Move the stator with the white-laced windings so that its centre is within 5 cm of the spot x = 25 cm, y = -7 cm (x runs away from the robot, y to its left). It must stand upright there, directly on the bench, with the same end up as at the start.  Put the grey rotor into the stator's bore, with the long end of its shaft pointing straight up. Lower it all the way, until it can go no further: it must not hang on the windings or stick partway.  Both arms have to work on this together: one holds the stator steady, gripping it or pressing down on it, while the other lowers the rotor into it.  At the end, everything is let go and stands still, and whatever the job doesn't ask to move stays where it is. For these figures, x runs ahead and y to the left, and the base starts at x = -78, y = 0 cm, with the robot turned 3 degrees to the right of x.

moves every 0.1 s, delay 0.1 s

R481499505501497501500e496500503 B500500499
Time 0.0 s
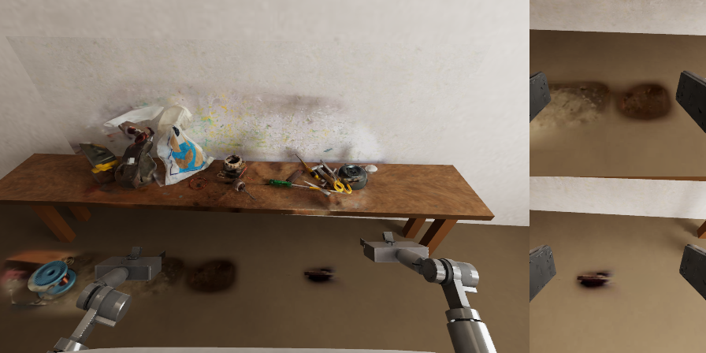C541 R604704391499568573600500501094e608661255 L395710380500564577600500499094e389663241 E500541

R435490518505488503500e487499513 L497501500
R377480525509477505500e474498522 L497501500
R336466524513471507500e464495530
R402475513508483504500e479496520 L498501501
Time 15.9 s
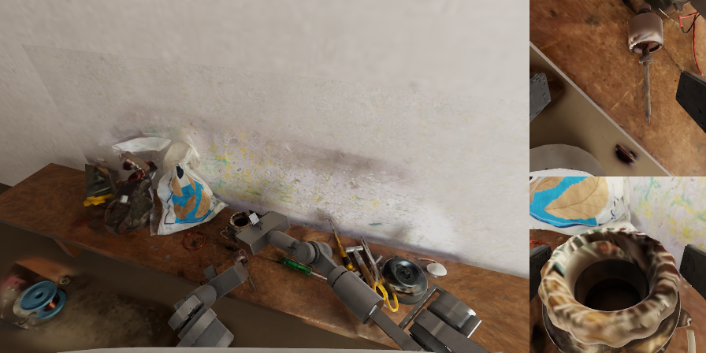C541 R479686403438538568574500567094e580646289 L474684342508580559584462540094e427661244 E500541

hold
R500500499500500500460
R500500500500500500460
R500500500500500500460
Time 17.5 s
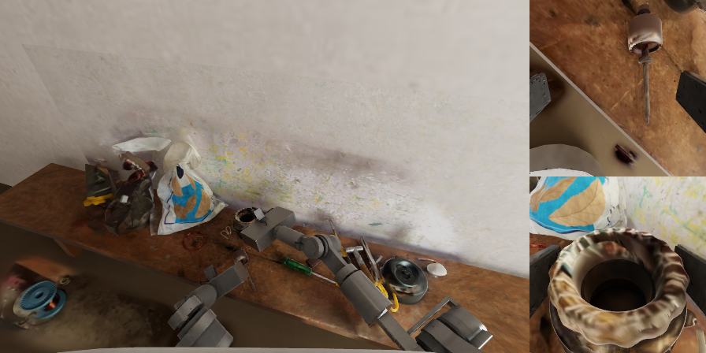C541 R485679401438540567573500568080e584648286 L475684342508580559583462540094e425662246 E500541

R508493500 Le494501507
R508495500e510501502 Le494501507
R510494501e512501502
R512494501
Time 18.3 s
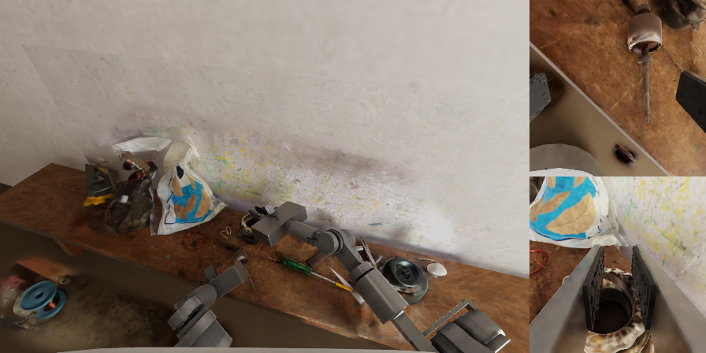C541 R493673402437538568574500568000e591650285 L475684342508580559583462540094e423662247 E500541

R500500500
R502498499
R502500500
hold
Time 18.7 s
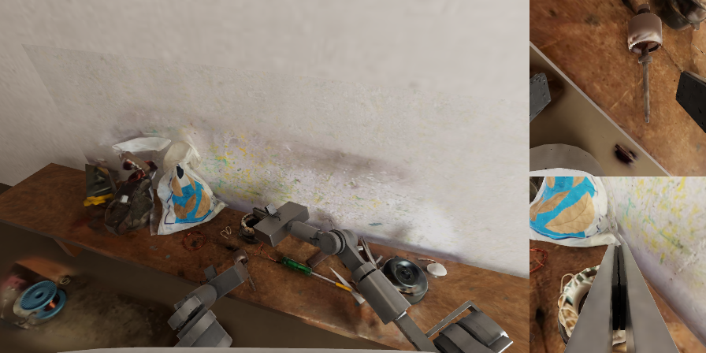C541 R493673402437538568574500568000e592650285 L475684342508580559583462540094e423662248 E500541

hold
R500502499500500500519
R499503497500500500519
R499502498500500500506
R499501498500500500519
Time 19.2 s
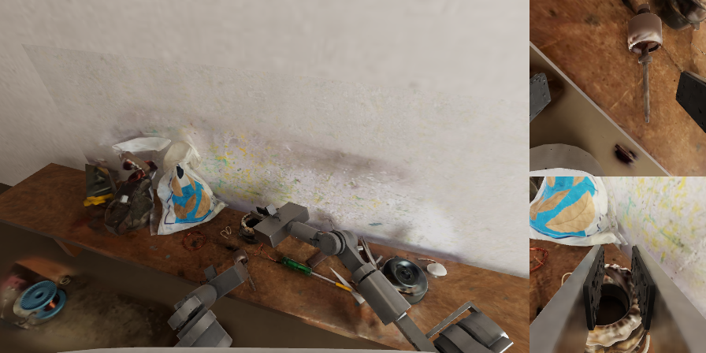C541 R493674401437538568574500568019e592650284 L475684342508580559583462540094e423662248 E500541

R498501498500500500519
R498502498
R499502498500500500518
R499502497500500500518
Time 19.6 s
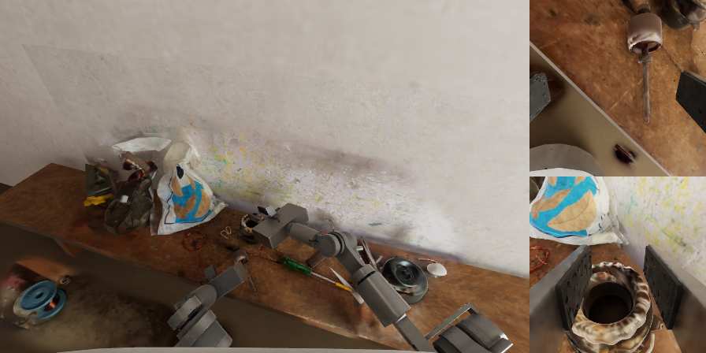C541 R493674400437538568574500568052e591651284 L475684342508580559583462540094e423662248 E500541

R498501497
R498502498499500500519
R499502498499500501519
R499501498
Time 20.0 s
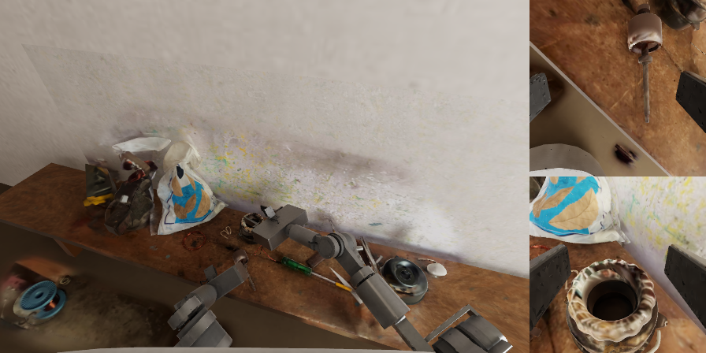C541 R492675399437538568574501568075e591651283 L475684342508580559583462540094e423662248 E500541

R499502498500500500519
R498502498500500500519
R498501498
R499500498
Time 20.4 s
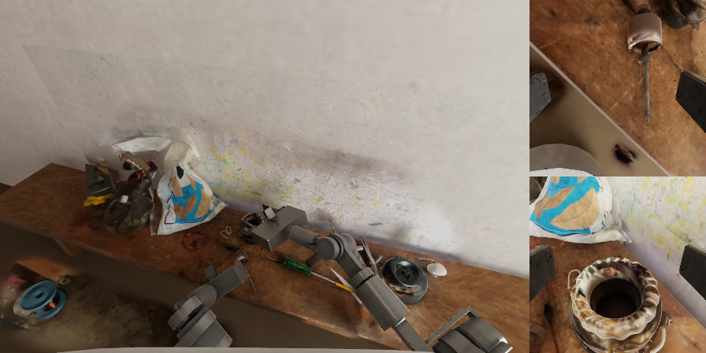C541 R492675398437538568574501568094e591651282 L475684342508580559583462540094e423662248 E500541

hold
hold
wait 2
R499505501
R498509502
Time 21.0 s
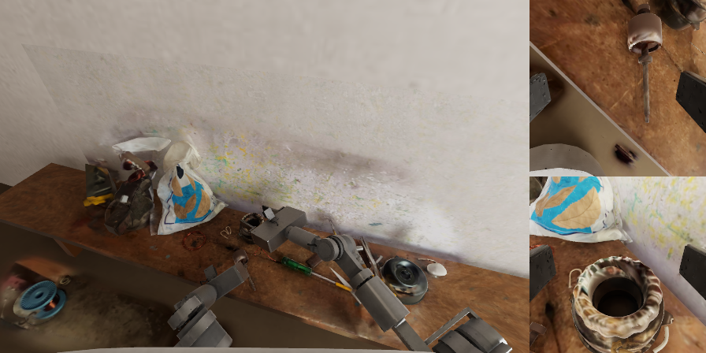C541 R492676398437538568574501568094e591651282 L475684342508580559583462540094e423662248 E500541

R498508502
R498507502
R498506502
R499506502
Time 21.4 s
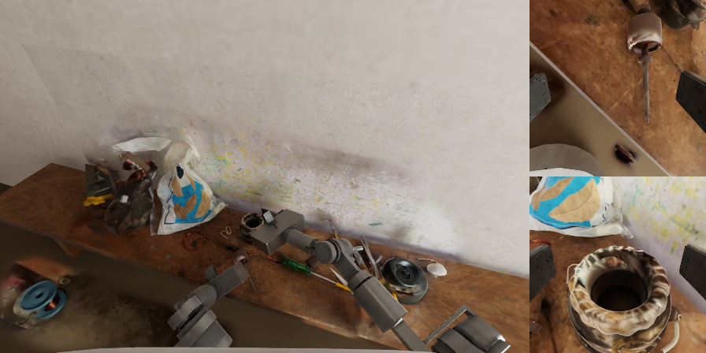C541 R491680399437538568574502568094e590651283 L475684342508580559583462540094e423662248 E500541

R499506502
R498505501
R498504501
R499504501
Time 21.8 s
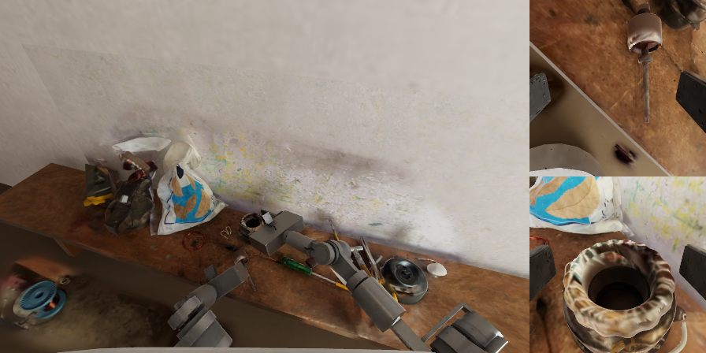C541 R490683399437538568574502568094e590651284 L475684342508580559583462540094e423662248 E500541

R499504501
R499504501
R499503500
R500502500
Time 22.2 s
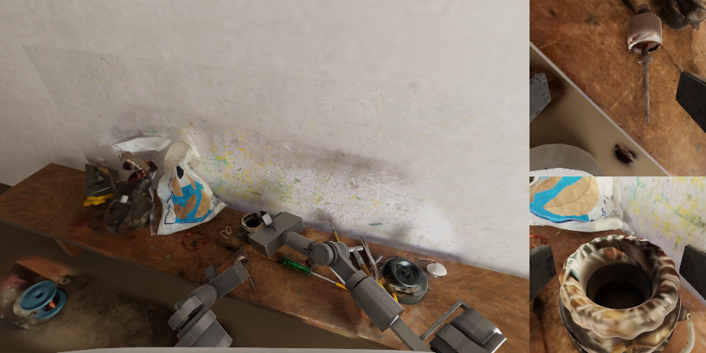C541 R490684399437538568574502568094e590650284 L475684342508580559583462540094e423662248 E500541

R500503501
R499503501
R499503501
R499503501
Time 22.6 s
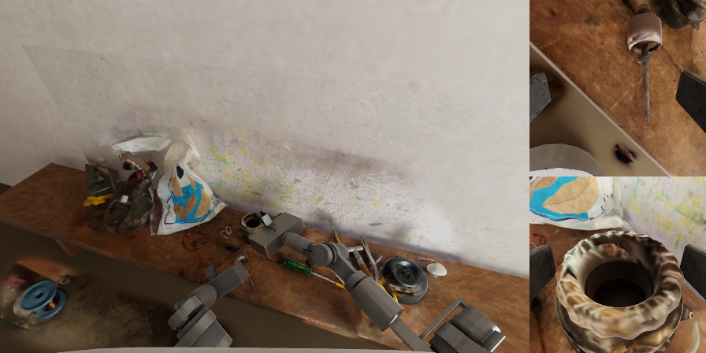C541 R490685400437538568574502568094e590650285 L475684342508580559583462540094e423662248 E500541

R500503500
R500503500
R499503501
R499503501
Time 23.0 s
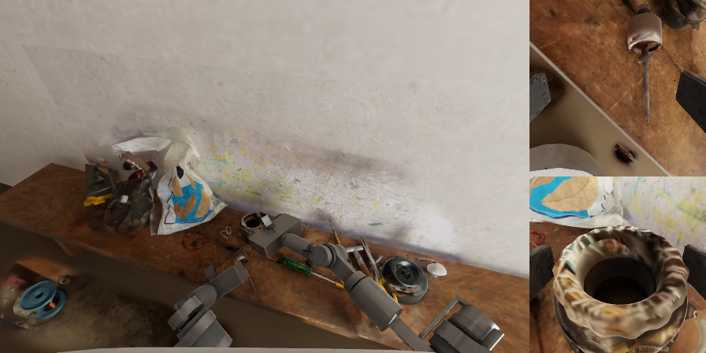C541 R489687400437538568574502568094e590650285 L475684342508580559583462540094e423662248 E500541

R499502500
hold
hold
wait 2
R500500500501499499460
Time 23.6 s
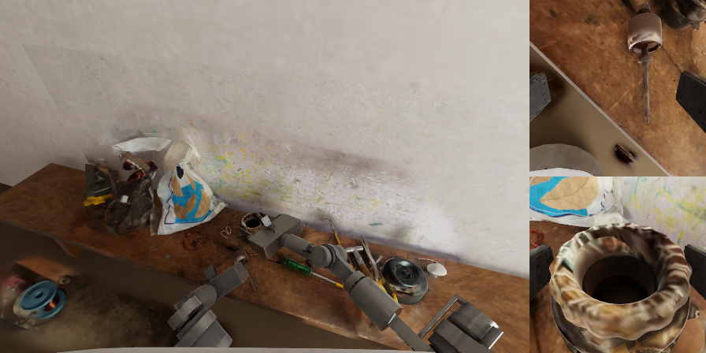C541 R489687400437538568574501568094e590650286 L475684342508580559583462540094e423662248 E500541

R500500500501500499460
R500500500500500500460
R500501500500499500460
R501500501500500500460
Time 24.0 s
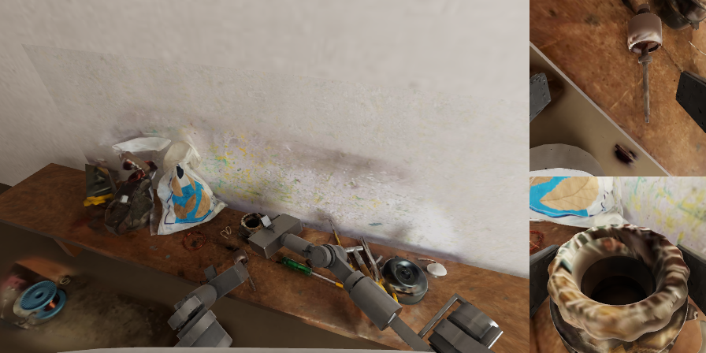C541 R489687400437538567573501568079e590650286 L475684342508580559583462540094e423662248 E500541

R500496500
R500493499
R504489500
R508487500
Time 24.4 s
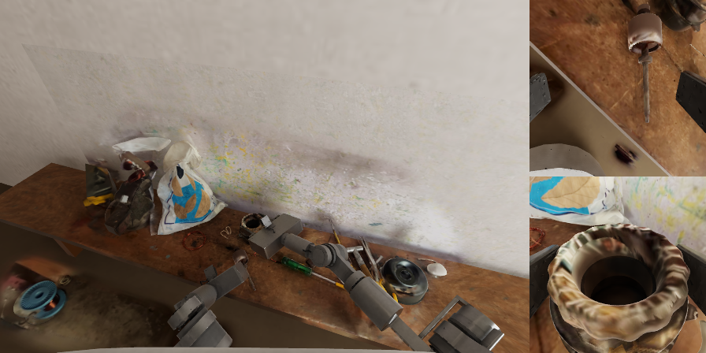C541 R490686399437540567573500568079e591650285 L475684342508580559583462540094e423662248 E500541

R505491501
R501497501
hold
R499498501
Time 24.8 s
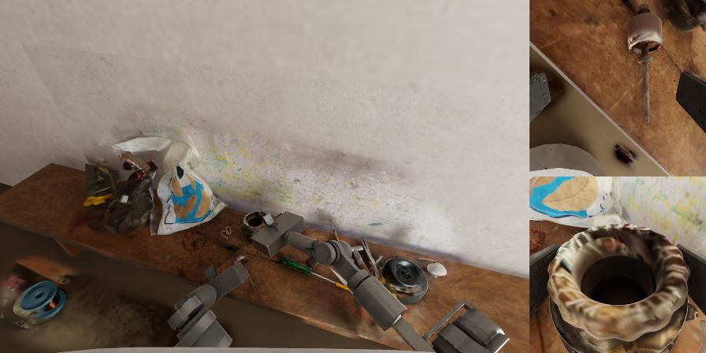C541 R492685399437540567573500568079e591650284 L475684342508580559583462540094e423662248 E500541

hold
R500498500
hold
hold
hold
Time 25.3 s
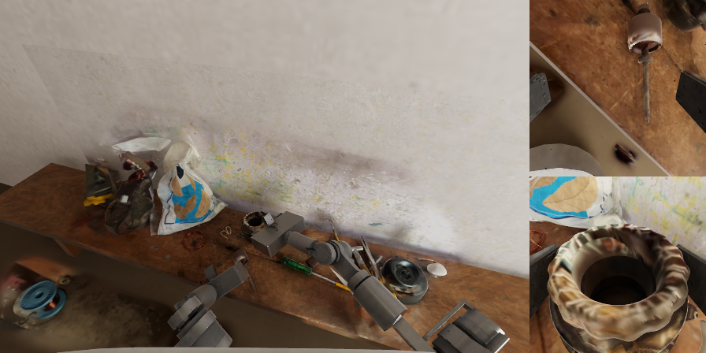C541 R491684399437539567573500568079e592650284 L475684342508580559583462540094e423662248 E500541

R505499500
R510499500
R513500499
R513500499
R512501499
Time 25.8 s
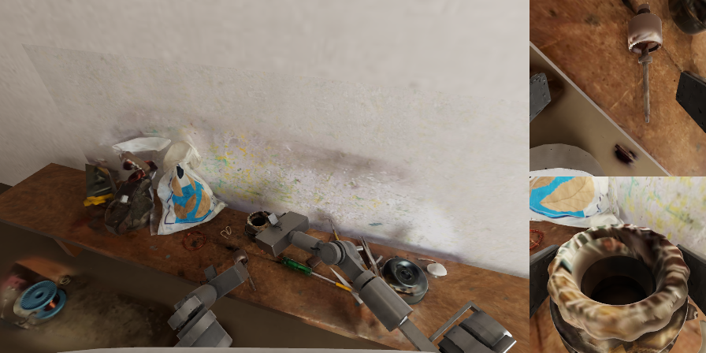C541 R496684399437539567573501568079e596651284 L475684342508580559583462540094e423662248 E500541

R512501499
R512500499 L504502503500500500492
R513500499 L508503506500500500492
R513501499 L509503506500500500489
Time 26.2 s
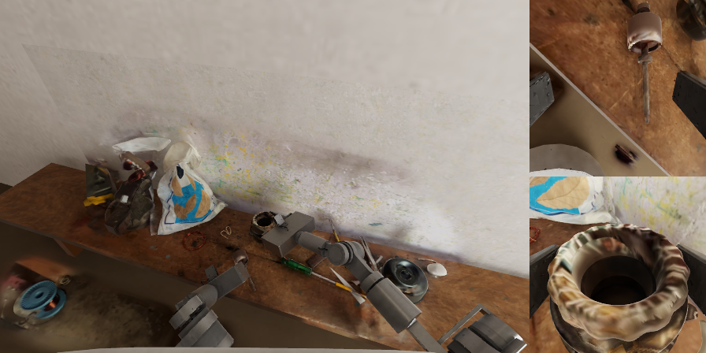C541 R501683399437539567573501568079e600652283 L476684343508580559584462540087e424661249 E500541

R512501499 L510502506500500500490
R512500499 L510502507500500500488
R512500499 L509503507500500500491e501498511
R512501499 L510503507500500500489e500498512
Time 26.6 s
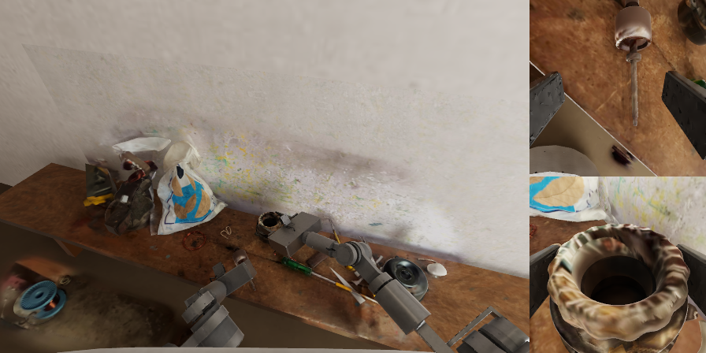C541 R506683398437539567573501568079e604652282 L480685346508580559583462541071e427661251 E500541

R512501499 L510502507500500500490
R513501499 L509503506500500500488
R513501499 L509503507500500500491
R512501499 L508505506500500500490
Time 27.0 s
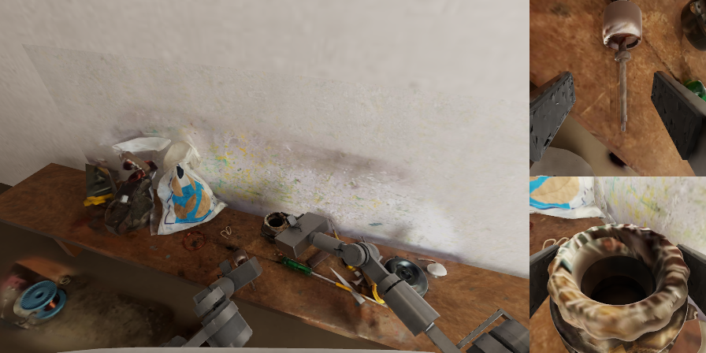C541 R512683398437539567573501568079e609652281 L485687349508580559584462540054e428660255 E500541

R512501499 L507506506500500500491
R512501499 L505508505500500500490e495500508
R512502499 L503509504500500500492e493501507
R508501500 L501506503
